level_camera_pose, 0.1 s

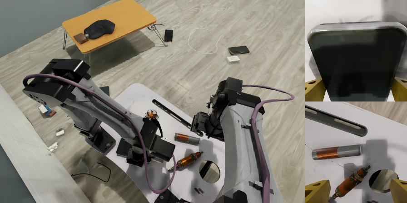R 192 536 178, 3 100 7, 95 0 -33, 64. L -59 648 138, -14 99 4, -26 0 -97, 70. Camera 914, 0 87 50, 100 0 0
R548634295503600507595500467064 L485662285486599504474500403070

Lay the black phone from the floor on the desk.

R548634295503600507595500467065 L486663284487599503476500403029
